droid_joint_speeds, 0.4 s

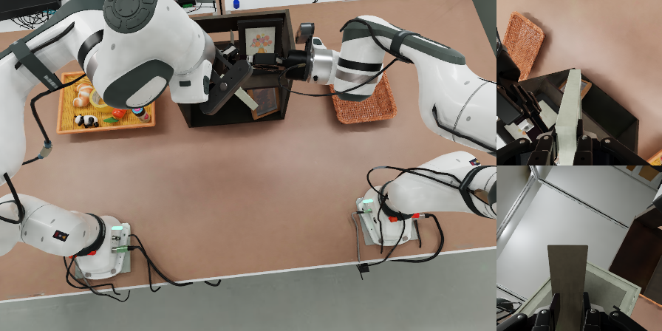R joints 18 -24 22 -145 130 125 -72, 353 -44 468, 21 98 3, 48 -8 -87, 30. L joints -29 -16 -34 -106 -2 116 84, 263 1 515, 28 -29 -91, -51 76 -40, 21. Camera -145 -13 1113, 30 -2 -95, -11 -99 -1

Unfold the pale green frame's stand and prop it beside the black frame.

[-0.02, -0.04, 0.01, -0.05, 0.02, 0.01, 0.00, 1.00, 0.01, -0.04, 0.01, -0.04, -0.01, 0.03, -0.01, 1.00]
